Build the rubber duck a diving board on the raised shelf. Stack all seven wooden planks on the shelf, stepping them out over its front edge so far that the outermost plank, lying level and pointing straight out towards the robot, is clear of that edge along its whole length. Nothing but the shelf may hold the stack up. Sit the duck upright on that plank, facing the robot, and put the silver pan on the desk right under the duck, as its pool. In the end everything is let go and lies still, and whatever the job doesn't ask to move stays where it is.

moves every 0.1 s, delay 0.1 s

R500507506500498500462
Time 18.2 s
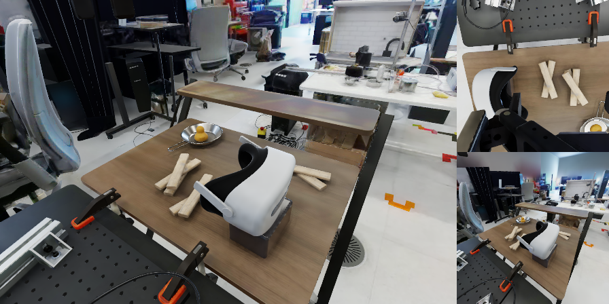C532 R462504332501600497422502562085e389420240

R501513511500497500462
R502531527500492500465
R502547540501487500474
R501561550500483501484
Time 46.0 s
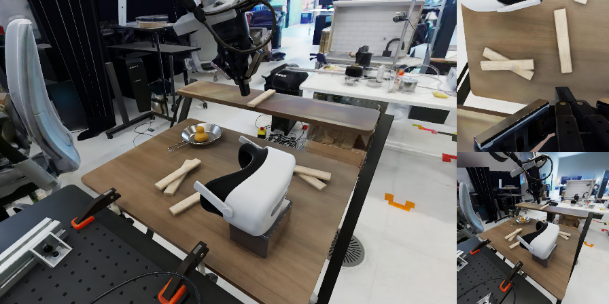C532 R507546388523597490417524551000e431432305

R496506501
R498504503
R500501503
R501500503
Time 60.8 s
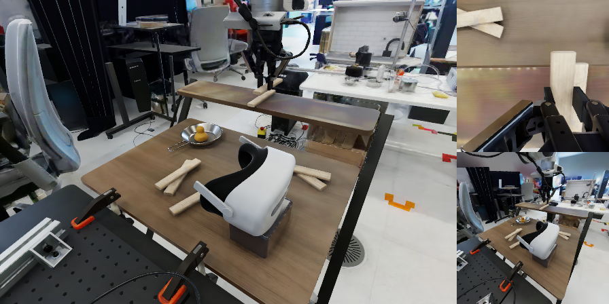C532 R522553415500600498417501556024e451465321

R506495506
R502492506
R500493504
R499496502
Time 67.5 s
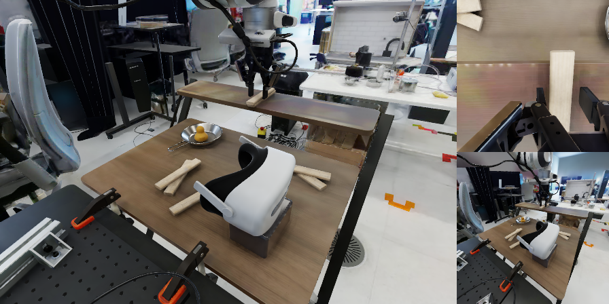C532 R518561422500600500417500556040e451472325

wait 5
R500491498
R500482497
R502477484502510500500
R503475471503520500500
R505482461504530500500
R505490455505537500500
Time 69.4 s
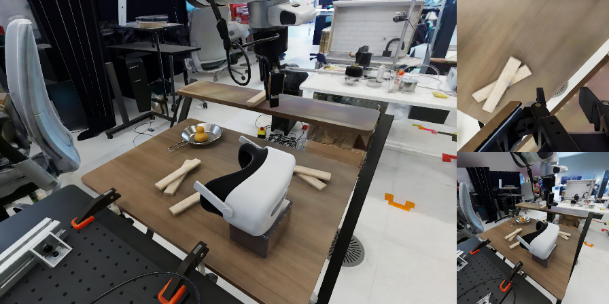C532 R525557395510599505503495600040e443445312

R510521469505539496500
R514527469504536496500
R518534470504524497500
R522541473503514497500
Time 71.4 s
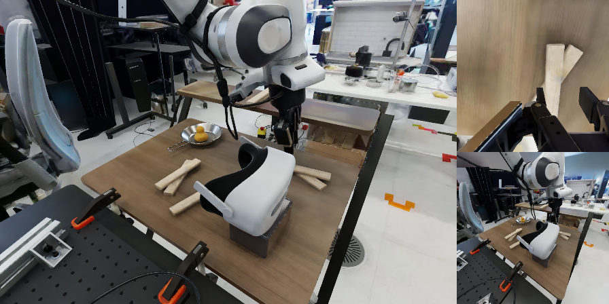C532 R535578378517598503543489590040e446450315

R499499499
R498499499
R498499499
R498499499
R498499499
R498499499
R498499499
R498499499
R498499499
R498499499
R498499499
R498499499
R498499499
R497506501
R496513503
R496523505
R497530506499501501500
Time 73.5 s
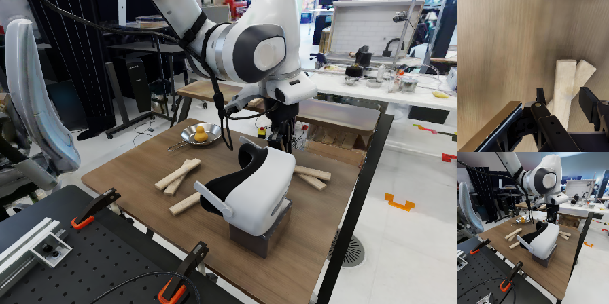C532 R531586378515599501543492590040e447454318

R507517509
R507516509
R507516509
R507514508
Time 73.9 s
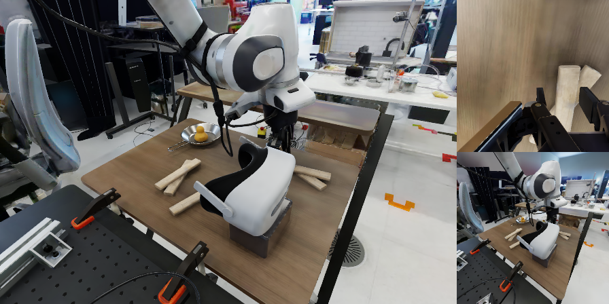C532 R531589378515599501542492590040e447456319

R507514508
R507514507
R507512507
R507509507
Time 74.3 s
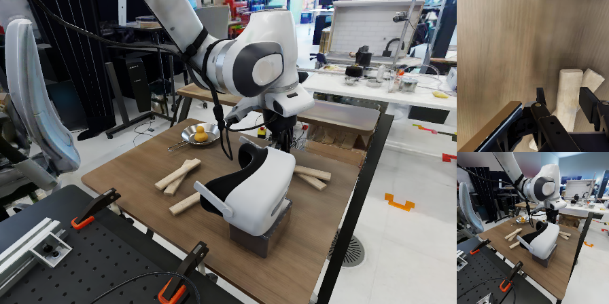C532 R531592378515599501542492590040e448458319

R507507507
R507506507
R507506507
R507506507
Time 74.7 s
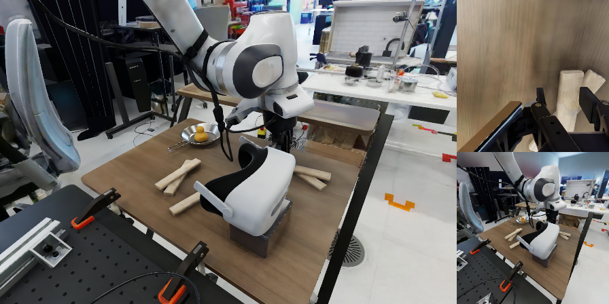C532 R532592378515599501542492590040e448458320

R506506506
R505505504
R503503502
hold
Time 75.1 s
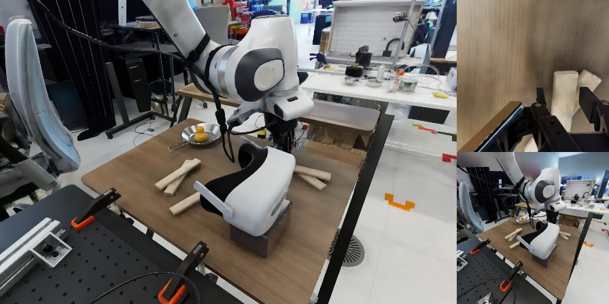C532 R533594380516599502544491590040e449460320

hold
R499498500
R499498500
R498499499
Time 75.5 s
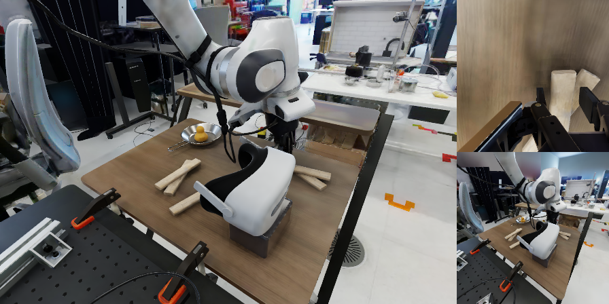C532 R534594380516599502544490589040e449461320

R498499499
R499499499
R499499498
R499499498
R499499498
R499499498
R499499498
R499499498
R499499498
R499499499
R498499499
R498499499500499500460
R498499499500499500460
R498499499500499500463
R498499499500499500472
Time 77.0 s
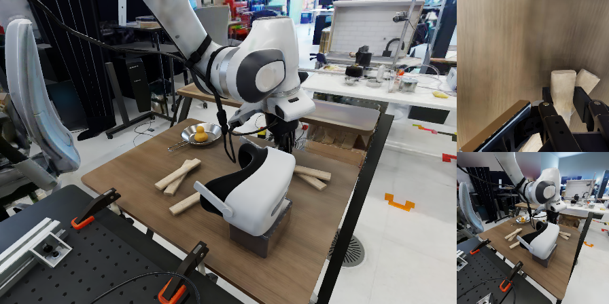C532 R533594380516599502544490589026e449461320

R499499499500499500476
R499499499500499500476
R499499500500499500476
hold
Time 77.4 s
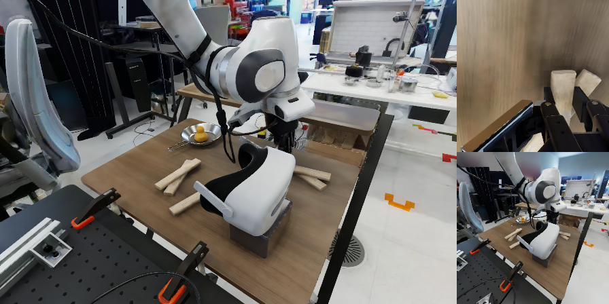C532 R533594380516599502544491590024e449460320

hold
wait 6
R501496500
R501492500
R500479500
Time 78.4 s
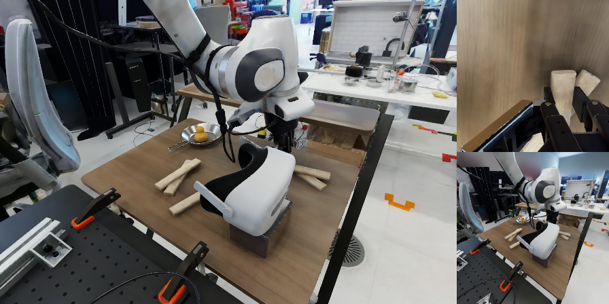C532 R533594380516599503543490590024e449460320

R499468500
R496452501
R492440501
R488432502
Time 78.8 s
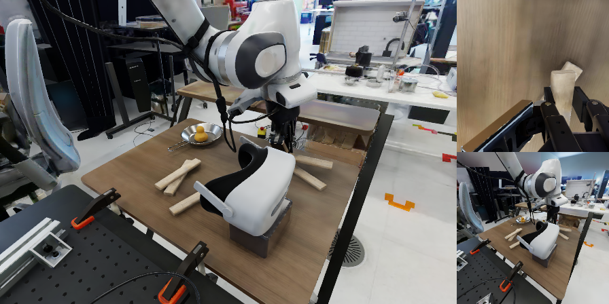C532 R534585382517598505543488590024e447455318

R485429503497501501490
R483435507497494501490
R482443511496488500490
R485459512496477500490
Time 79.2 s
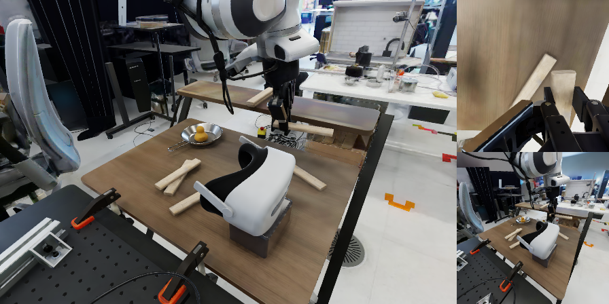C532 R530562387517598507537487592024e442444313

R487472513496468500490
R489482514497463500490
R491487515497461500490
R493489517497460500490
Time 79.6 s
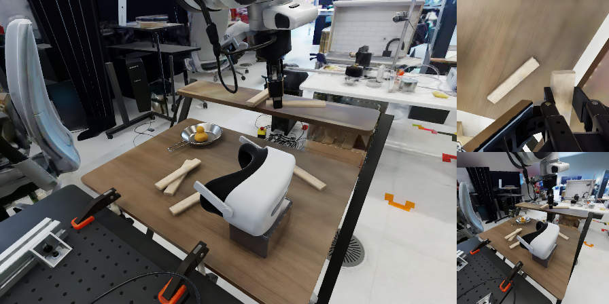C532 R526554392515598511508488599024e440440310

R494490520497459500490
R495491523497459500490
R496493525497459500490
R498495526498460500490
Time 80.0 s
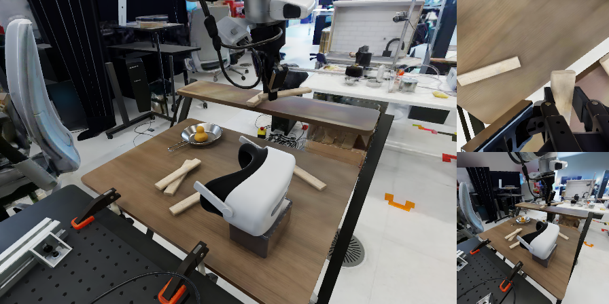C532 R522551398510598516465489593024e442440307

R500499527498461500490
R503503526498465500490
R504506524497469500490
R506507521497475500490
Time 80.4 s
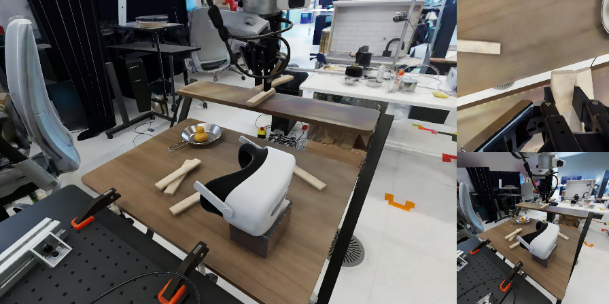C532 R519548405504598519432489572024e445441307

R507507519498480500490
R508507515498487500490
R508507511498491501490
R509507508498496501490
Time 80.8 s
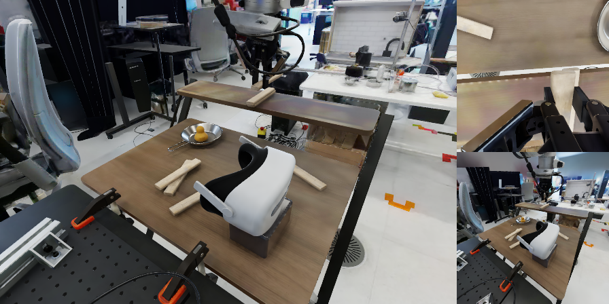C532 R518548409501598519418490557024e447444308

R509506505498498501490
R509506504
R508506503
R508506503
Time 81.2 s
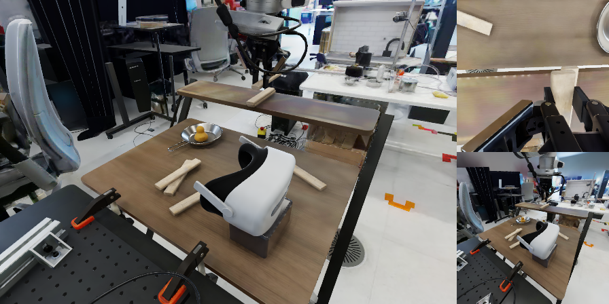C532 R518548410500598519417489554024e448445309

R508505504
R508502505
R505499505
R503497503
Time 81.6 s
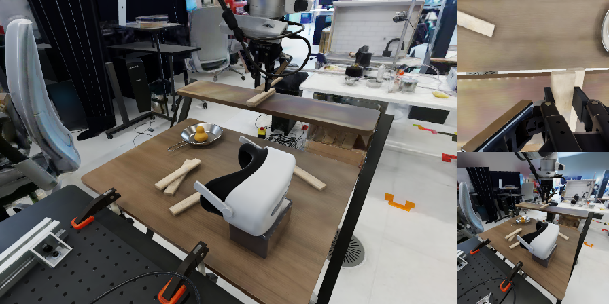C532 R520551410499599517417490554024e449448310

R500496501
R499497500
R498499499
R498500498
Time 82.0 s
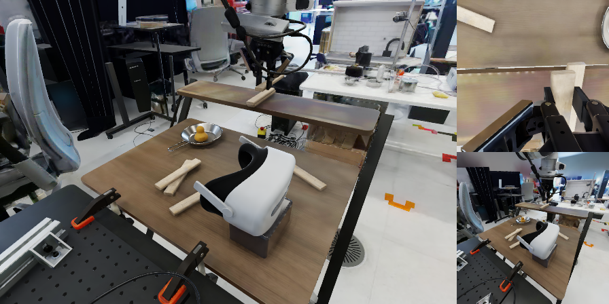C532 R520550411499598517417490554024e450449311

R498500498
R498500498
R498500498
R498500498
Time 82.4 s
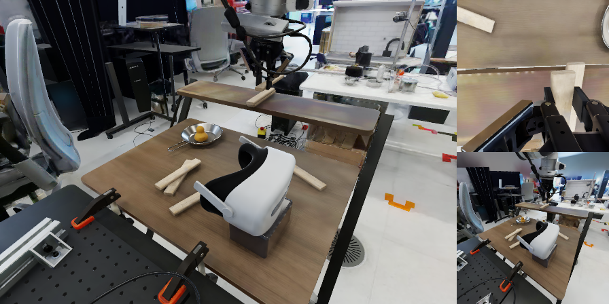C532 R520550411499598517417490555024e450449311

R498500498
R498500498
R498500498
R499499498
R499499498
R499498499
R499498499
R500498499
hold
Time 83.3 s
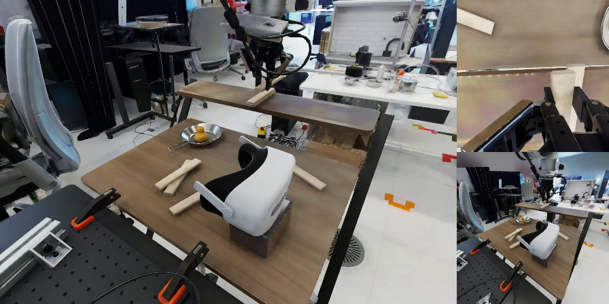C532 R520550411499599517417490555024e450448311

hold
hold
hold
hold
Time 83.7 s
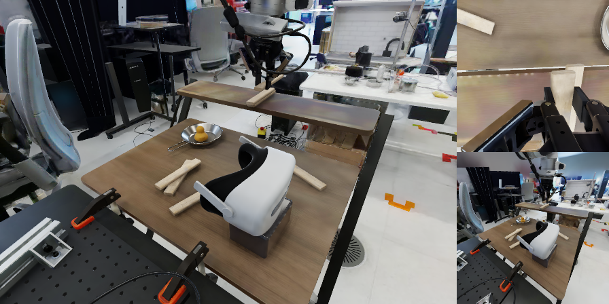C532 R520550411499599517417490555024e449448310

R497503504
R493505507499500499490
R489509512499500498490
R487511515
R488513517499501497490
R493512514
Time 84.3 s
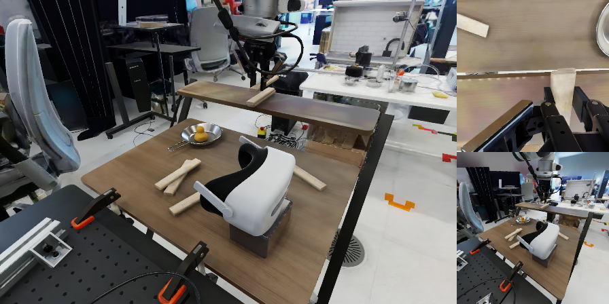C532 R516551412500599515417491555024e448448311

R498514512
R502515509
R505516508
R505516508500500497490
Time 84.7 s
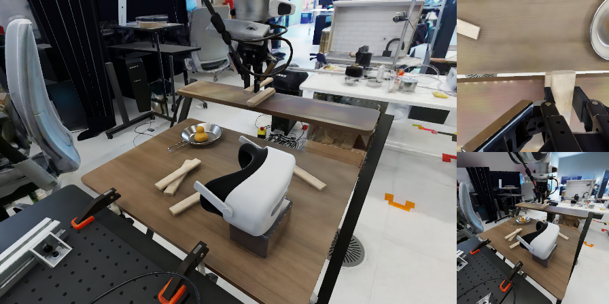C532 R513553414500599515417492555024e447448313

R505515508500500497490
R505514508
R505513508
R506511507
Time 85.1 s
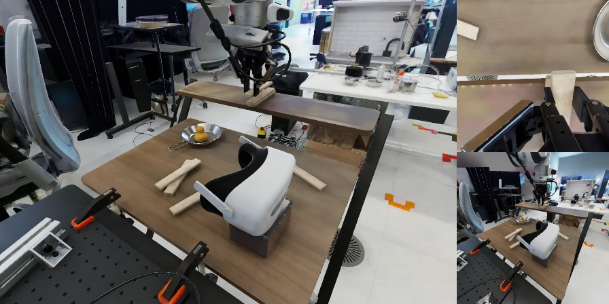C532 R512556415501599514417493555024e447450314

R506509507
R506507507
R506506507
R505506506
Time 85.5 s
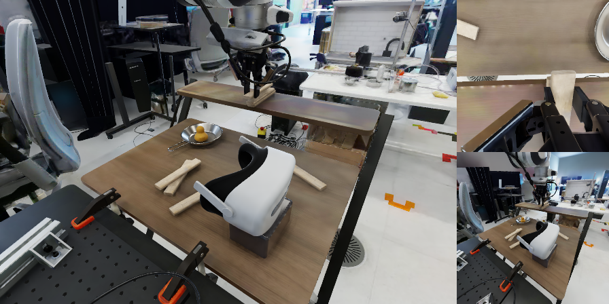C532 R513557415502599514417494555024e447450314

R504504506
R503502505
R503499504
R502498503
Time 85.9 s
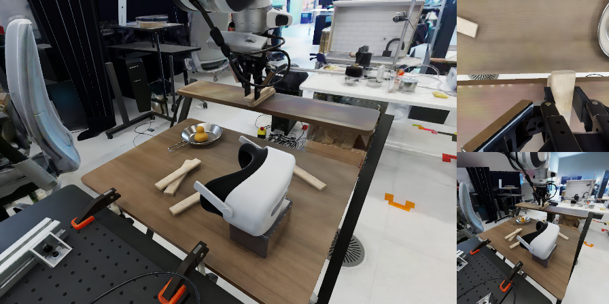C532 R513558416503599515417494555024e447451315

R501499501
hold
hold
hold
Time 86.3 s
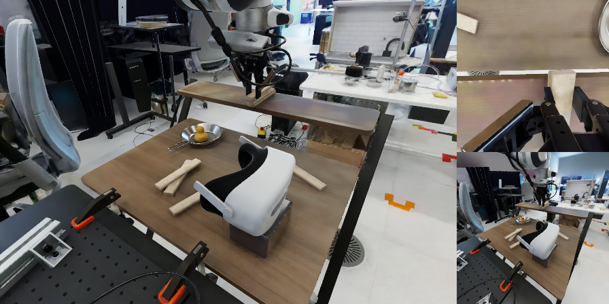C532 R514558417503599515417495555024e447452315

hold
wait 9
R500499500500500500516
R500499500500500500516
R500499500500500500516
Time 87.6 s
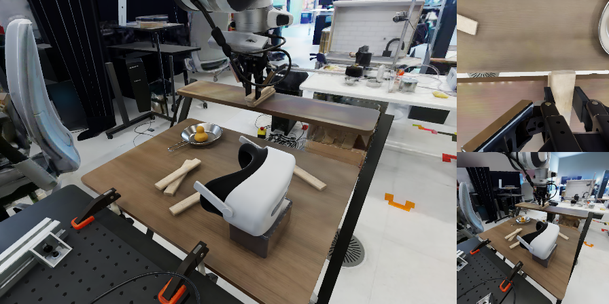C532 R514558417503599515417495555024e447452315

R500499500500500500515
R500499500500500500507
hold
hold
